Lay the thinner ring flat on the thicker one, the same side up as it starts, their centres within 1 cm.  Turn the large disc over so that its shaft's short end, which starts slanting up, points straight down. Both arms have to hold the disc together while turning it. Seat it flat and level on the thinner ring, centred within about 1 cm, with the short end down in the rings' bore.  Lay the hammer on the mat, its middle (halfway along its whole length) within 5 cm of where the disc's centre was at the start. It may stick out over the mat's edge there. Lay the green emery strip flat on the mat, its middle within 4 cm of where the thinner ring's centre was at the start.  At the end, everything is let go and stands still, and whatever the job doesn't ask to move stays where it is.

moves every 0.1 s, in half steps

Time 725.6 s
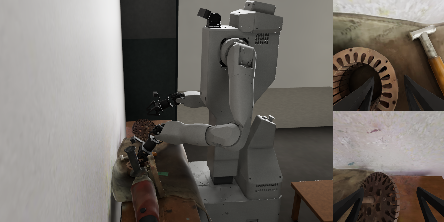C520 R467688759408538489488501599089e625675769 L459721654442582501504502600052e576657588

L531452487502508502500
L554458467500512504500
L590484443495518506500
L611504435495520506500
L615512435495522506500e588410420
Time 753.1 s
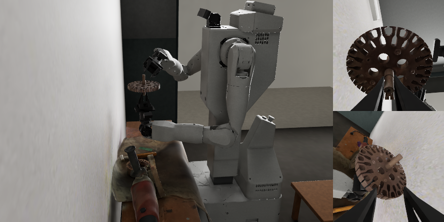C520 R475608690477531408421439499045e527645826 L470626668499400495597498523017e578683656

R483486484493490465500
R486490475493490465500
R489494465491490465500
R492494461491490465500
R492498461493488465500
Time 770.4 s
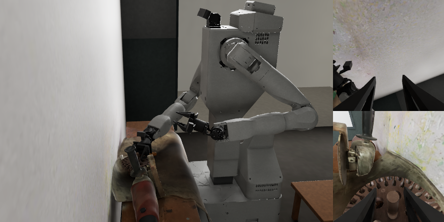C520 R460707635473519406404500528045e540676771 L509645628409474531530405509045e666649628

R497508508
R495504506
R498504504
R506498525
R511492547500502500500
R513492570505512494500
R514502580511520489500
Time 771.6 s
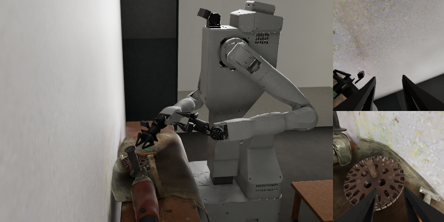C520 R462703662443542430424505565046e559679786 L509645628409474531530405509045e666649628

R517496550518542480500e585524458
R522504540512540481500
R522516536512536483500
R520538538511534487500
R514550542509532489500
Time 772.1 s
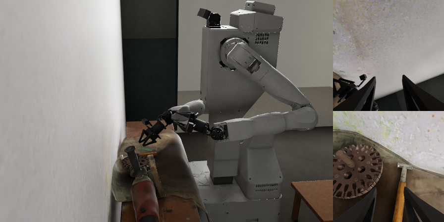C520 R464705673430556456449504586046e575683777 L509645628409474531530405509045e666649628

R512556539509528491500
R513556535509526493500
R510540521505520494500
R507526513502512496500
R504510504e504500496
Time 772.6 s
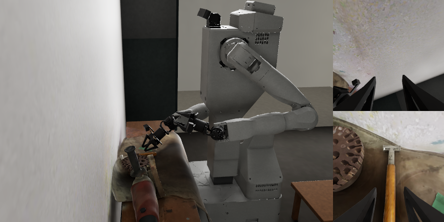C520 R466717681427563474467500594046e585684770 L509645628409474531530405509045e666649628

R498502504
hold
hold
hold
hold
R488518497500502496500
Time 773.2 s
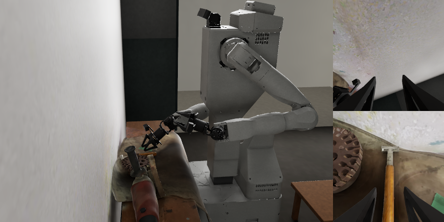C520 R465717682426563475468500595046e584684770 L509645628409474531530405509045e666649628

R477536492503502492500
R471542489503500490500
R469528485501500494500
R475522487500500496500
R485512490
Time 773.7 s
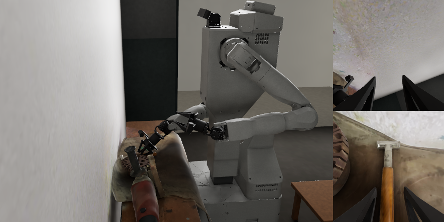C520 R460725681429567477469499595046e578684766 L509645628409474531530405509045e666649628

R489512493
R486510495
R487512493
R487508493
R487504491
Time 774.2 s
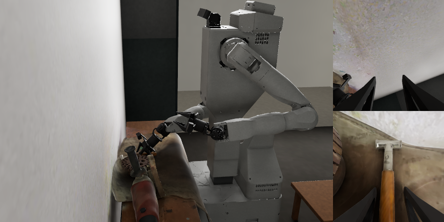C520 R457728680430567478469499595046e576684765 L509645628409474531530405509045e666649628

R489506493e482498500
R489506493e482498500
R492504497
R498504500
hold
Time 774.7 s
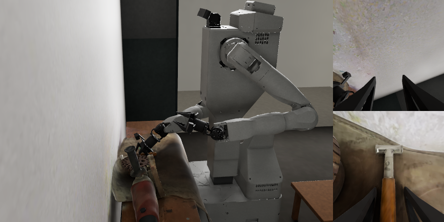C520 R454729679429567477469500595046e573684764 L509645628409474531530405509045e666649628

hold
R502500500500498500460
R502502500500498500460
R502502500500500498468
R500502502502500498480
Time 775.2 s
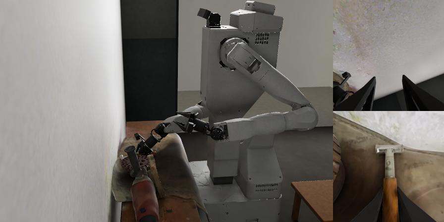C520 R454729678429567477469500595021e573684764 L509645628409474531530405509045e666649628

R500500498500500500480
R500500500500500500480
R503492512
R504480524
R509462547499502506490
R506444565497504514490
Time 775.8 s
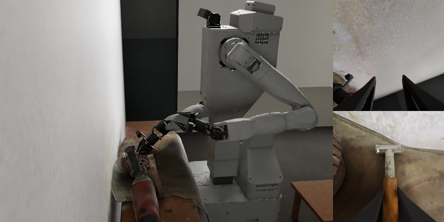C520 R457725683430567476468501595021e576684769 L509645628409474531530405509045e666649628

R505448575496504516490
R506462577499504514490
R505470573499506510490
R505478573499506508490
R505486573500504504490
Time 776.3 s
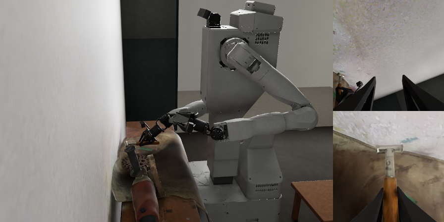C520 R459719701424561479473500596021e583683783 L509645628409474531530405509045e666649628

R509490573500502504490
R505494555
R504494557500504502490e525492531
R506492561e529490531
R509488569
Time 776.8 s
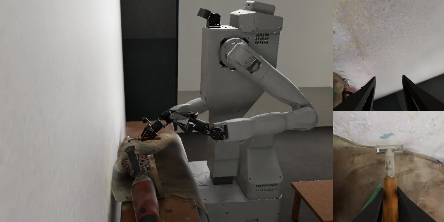C520 R460718717423561480475501597021e589680792 L509645628409474531530405509045e666649628

R509496553
R506498559502502500490
R508494563
R507488571500502500490
R505494553
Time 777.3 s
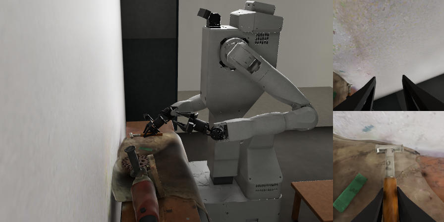C520 R463718730425563480475501597021e593677802 L509645628409474531530405509045e666649628

R503508547502500498490
R504516539500500496490
R504518537501500494490
R500516540
R497516526504500498490
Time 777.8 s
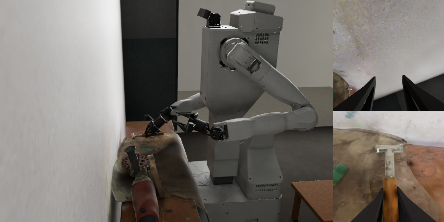C520 R465724741428567482476500597021e595674808 L509645628409474531530405509045e666649628

R497514512
R495510506500500500490e501504492
R492506503e501504490
R493506505500500500490
R496506502
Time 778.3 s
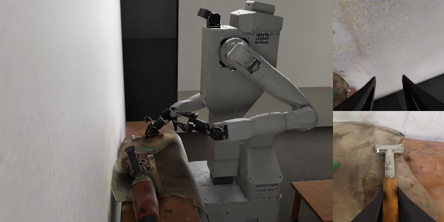C520 R465727743429568482475500597021e595674808 L509645628409474531530405509045e666649628

R496508502
R494508499
R496506502
hold
hold
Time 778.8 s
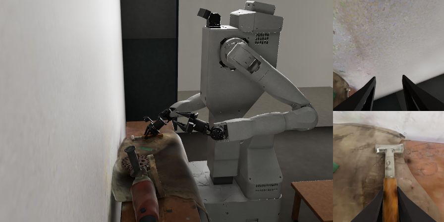C520 R464728743428567481475501597021e595674808 L509645628409474531530405509045e666649628

hold
R500502500500502498532
R500502500500502498532
R500502498500500500527
R500498500500500500507
hold
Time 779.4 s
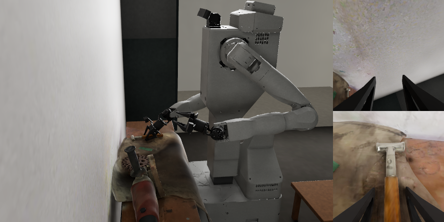C520 R464728743429568481475501597051e595674808 L509645628409474531530405509045e666649628

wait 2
R508476503
R518456504
R535434508
R553432511
R565438515
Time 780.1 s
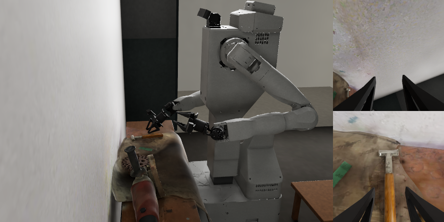C520 R470715745428567482476500597051e601672811 L509645628409474531530405509045e666649628

R567444513
R551460509
R536476506
R518490502e506486519
R506496505e498492516
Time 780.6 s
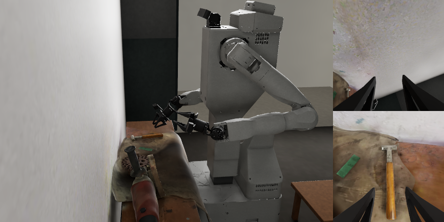C520 R479708747429568482476501597051e609667816 L509645628409474531530405509045e666649628

hold
hold
R500498496
R500498496
R500498496
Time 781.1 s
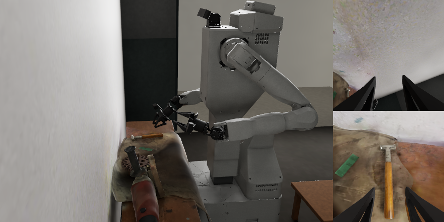C520 R479708748429568483476500597051e608667817 L509645628409474531530405509045e666649628

hold
hold
hold
hold
hold
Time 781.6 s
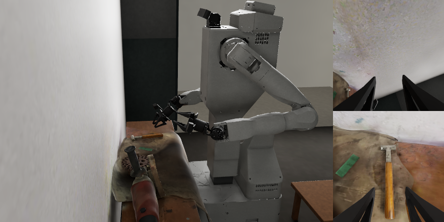C520 R479707748429568482476500597051e608667817 L509645628409474531530405509045e666649628

hold
hold
hold
hold
hold
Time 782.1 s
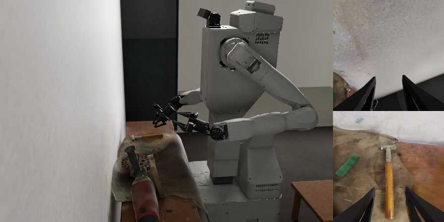C520 R479707747429568482476500597051e608667817 L509645628409474531530405509045e666649628

done
